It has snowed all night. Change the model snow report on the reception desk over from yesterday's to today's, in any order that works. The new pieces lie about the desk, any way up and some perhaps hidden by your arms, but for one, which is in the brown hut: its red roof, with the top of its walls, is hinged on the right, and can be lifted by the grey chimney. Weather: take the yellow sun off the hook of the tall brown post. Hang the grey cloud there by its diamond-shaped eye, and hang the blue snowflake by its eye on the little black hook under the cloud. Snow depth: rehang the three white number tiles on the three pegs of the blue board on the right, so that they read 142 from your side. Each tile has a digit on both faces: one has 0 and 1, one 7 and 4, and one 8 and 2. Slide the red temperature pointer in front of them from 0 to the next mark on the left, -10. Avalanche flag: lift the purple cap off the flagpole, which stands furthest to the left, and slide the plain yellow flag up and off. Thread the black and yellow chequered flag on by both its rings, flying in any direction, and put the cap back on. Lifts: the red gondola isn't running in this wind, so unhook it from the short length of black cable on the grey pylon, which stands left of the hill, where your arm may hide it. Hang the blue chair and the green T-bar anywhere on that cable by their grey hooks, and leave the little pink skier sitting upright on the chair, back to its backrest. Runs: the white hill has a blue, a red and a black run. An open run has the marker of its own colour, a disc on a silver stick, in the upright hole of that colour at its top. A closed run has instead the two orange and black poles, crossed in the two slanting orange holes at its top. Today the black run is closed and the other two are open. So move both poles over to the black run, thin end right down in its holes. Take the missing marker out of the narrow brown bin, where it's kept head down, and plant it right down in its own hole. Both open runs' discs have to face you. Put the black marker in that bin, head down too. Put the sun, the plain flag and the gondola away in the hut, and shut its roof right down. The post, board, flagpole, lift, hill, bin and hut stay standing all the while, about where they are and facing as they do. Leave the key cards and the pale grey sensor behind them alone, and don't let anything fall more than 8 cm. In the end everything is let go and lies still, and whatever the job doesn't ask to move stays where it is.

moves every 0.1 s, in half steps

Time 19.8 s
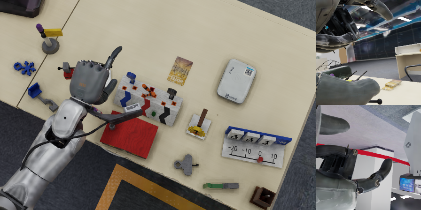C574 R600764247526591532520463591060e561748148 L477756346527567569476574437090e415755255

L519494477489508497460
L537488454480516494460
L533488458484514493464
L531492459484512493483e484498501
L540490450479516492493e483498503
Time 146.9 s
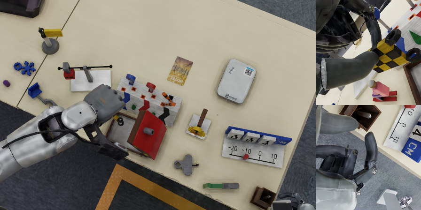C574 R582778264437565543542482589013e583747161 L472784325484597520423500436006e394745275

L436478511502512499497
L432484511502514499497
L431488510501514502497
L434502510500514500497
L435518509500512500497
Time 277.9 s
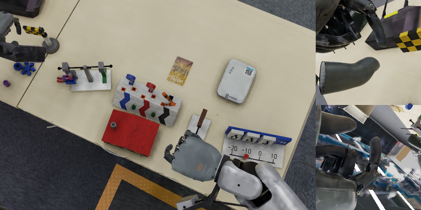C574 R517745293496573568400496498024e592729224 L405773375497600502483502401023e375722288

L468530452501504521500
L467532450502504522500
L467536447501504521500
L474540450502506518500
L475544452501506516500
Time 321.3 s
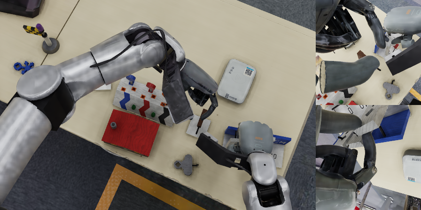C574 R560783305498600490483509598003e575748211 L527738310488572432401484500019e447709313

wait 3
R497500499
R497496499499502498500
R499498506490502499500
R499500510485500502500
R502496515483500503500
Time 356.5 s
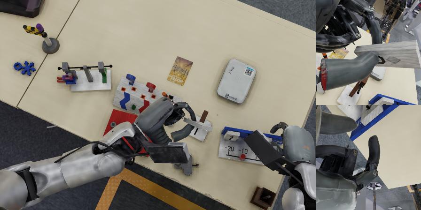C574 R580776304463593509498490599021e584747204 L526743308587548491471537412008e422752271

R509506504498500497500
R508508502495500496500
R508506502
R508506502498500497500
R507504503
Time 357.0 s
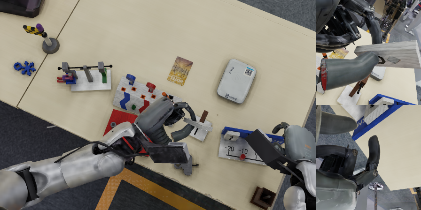C574 R582778305465594506498493600021e585746205 L526743308587548491471537412008e422752271

R504500502
hold
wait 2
R496508500
R492518498501498497500
R489524497
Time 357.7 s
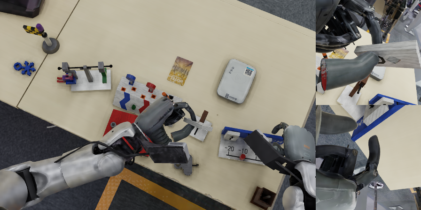C574 R582780305467594506497492600021e584746205 L526743308587548491471537412008e422752271

R489524497
R490516499
R491514501
R493514500
R493514500
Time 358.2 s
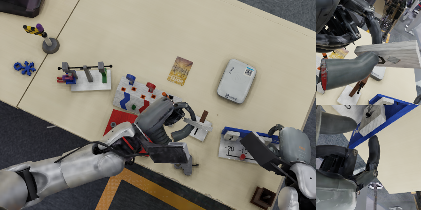C574 R580783304467594506497492600021e583747206 L526743308587548491471537412008e422752271

R493512500
R496508500
R498504504500500500491
R501504509500500500491
R500500507
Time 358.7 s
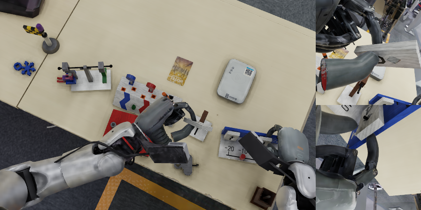C574 R580785305467594506497493600017e582747207 L526743308587548491471537412008e422752271

R500498507500500500495
R500500504
R499500503500500500488
R498500501500500500490
hold
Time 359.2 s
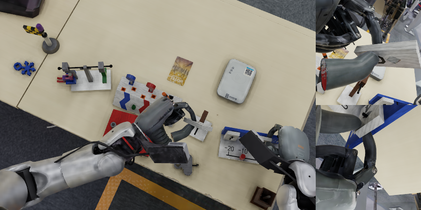C574 R581785306467594506497493600004e582746208 L526743308587548491471537412008e422752271

hold
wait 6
R502498503495494503499
R502496508491488505499
R503494505486490504499
R506494501483496503499
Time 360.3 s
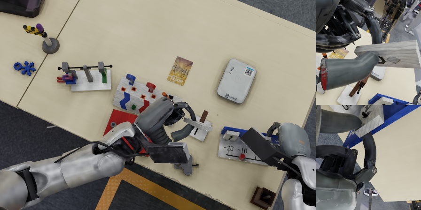C574 R580785306464593496491501600003e584744211 L526743308587548491471537412008e422752271

R504496500483498503499
R504496500482500502499
R504496495482500502499
R502494492483500503499
R500492488492500502499
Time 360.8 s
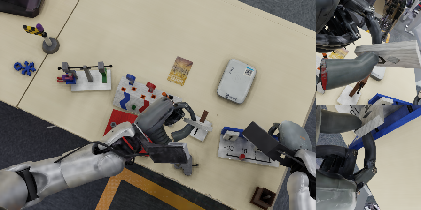C574 R580784305461590482490516598003e585742213 L526743308587548491471537412008e422752271

R500492488502500499499
R502498487
R503502486508502498499
R504500488515502498499
R504502488511500498499
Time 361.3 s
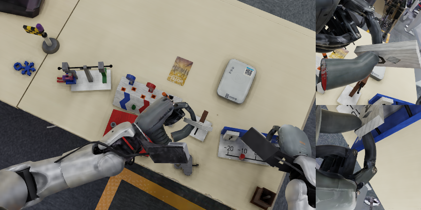C574 R579783303463592488490509599003e585744209 L526743308587548491471537412008e422752271

R504502488511500498499
R503500489517502497499
R503504489511502498499
R502504492
R505500497
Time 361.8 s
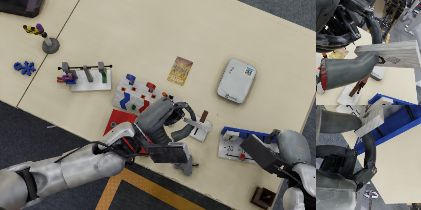C574 R579783301464593496491501600003e585746205 L526743308587548491471537412008e422752271

R504500500
R504500500
R504500500
R503500498
R503500498
R504500500
R504498500
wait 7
R507474472
R510446444
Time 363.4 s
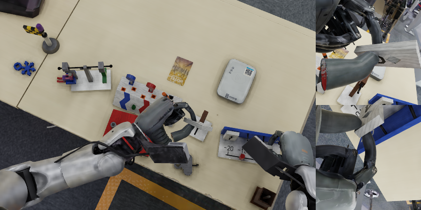C574 R580778298463593497491500600003e586746202 L526743308587548491471537412008e422752271

R485466472
R460496511
R446498531
R465496524
R476510515
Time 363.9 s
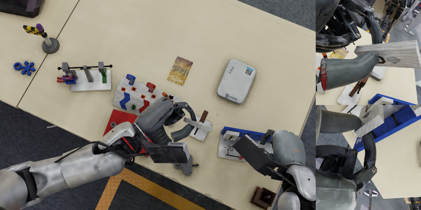C574 R573776299464593496491500600003e584747202 L526743308587548491471537412008e422752271

R484522512
R483522511
R487516510
R489514509
R491512508
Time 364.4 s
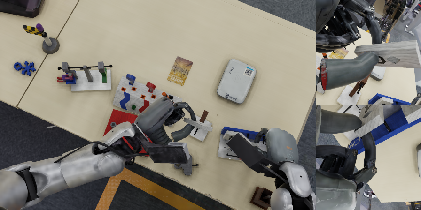C574 R571781301464593496491501600003e582748204 L526743308587548491471537412008e422752271

R491510505
R493508504
R493508504
R491510505
R493508504
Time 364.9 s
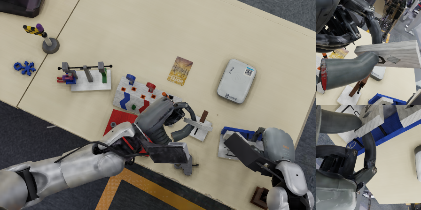C574 R569783302464593496491501600003e580748205 L526743308587548491471537412008e422752271

R495504503
hold
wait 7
R498498501
R499498506491500501499
R501500509482500502499
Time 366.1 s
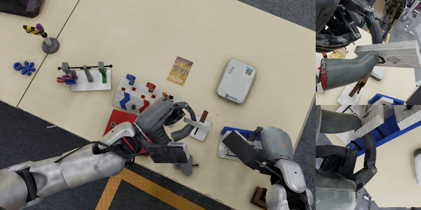C574 R569784303464593491491506599003e580748207 L526743308587548491471537412008e422752271

R501498513482500502499
R502496515483500503500
R503498517488500503500
R504498518492500502500
R502498511
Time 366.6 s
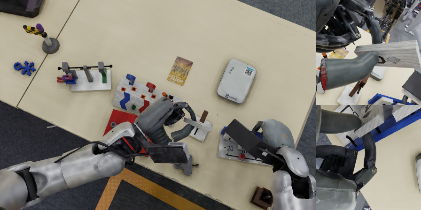C574 R569784306462590481491517598003e580745214 L526743308587548491471537412008e422752271

R499498510503500501500
R500502507506500499500
R500502507508500498500
R500502504512500497500
R499504503515500498500
